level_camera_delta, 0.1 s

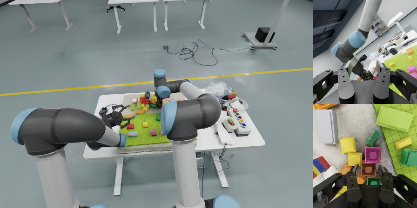R 4 862 818, 0 100 0, -30 0 -95, 42. L -164 669 582, 87 0 50, 37 67 -64, 50. Camera 946, -2 72 69, 100 3 0

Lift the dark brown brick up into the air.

R500500500500500500488 L500500500500500500501
